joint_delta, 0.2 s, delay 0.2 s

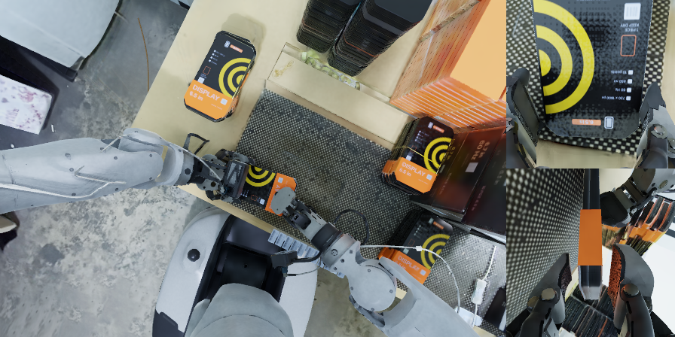R joints -59 -41 10 -111 -157 -8 4, 281 25 75, 38 81 -45, 1 49 87, 34. L joints 18 -38 31 -92 56 -17 21, 286 114 31, 4 -81 -58, -100 -2 -5, 90. Camera 337 107 708, -2 -1 -100, 30 -95 0

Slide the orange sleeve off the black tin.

R503482499515501498500499 L500500500500500500500484
